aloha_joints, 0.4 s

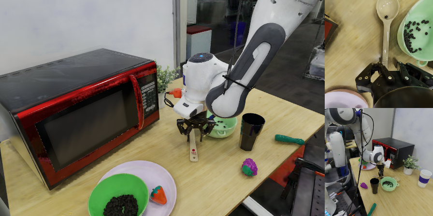R joints 3 26 -2 -130 -16 160 -108, 543 4 21, 5 -12 -99, -84 -54 2, 46. Camera 270 579 565, 50 -68 -54, -81 -58 -2
[0.053, 0.461, -0.032, -2.262, -0.284, 2.787, -1.882, 0.52]

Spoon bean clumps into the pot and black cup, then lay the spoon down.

[0.057, 0.496, -0.043, -2.240, -0.294, 2.818, -1.873, 0.51]
